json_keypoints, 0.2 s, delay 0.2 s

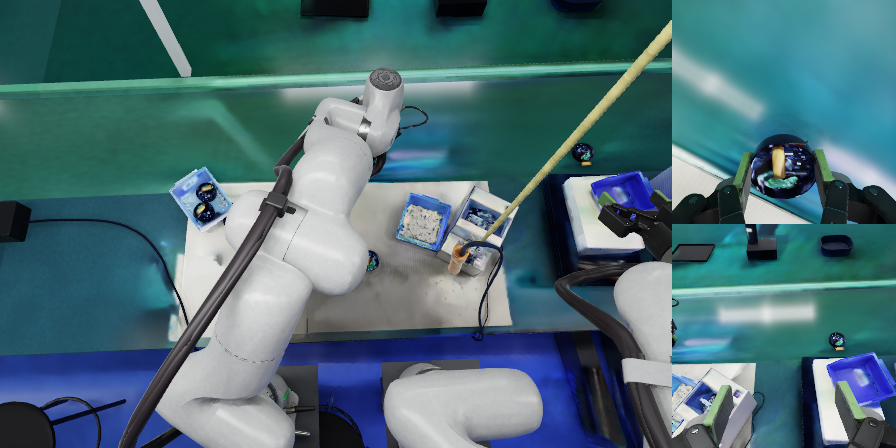R 351 -542 380, 83 1 -56, 1 -100 -1, 91. L 639 -120 31, 1 -1 -100, 60 -80 1, 56. Camera 63 -5 1114, 33 0 -95, -3 -100 -2
{"right": {"points": [251.1, -543.8, 447.0, 350.5, -487.0, 381.0, 351.1, -597.6, 379.5]}, "left": {"points": [638.2, -119.3, 151.2, 661.8, -150.7, 31.5, 615.9, -89.5, 30.8]}}

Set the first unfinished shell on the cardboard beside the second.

{"right": {"points": [251.1, -543.8, 447.0, 350.5, -487.0, 381.0, 351.1, -597.7, 379.5]}, "left": {"points": [577.1, -95.0, 172.3, 587.5, -109.6, 52.3, 565.9, -80.7, 52.3]}}
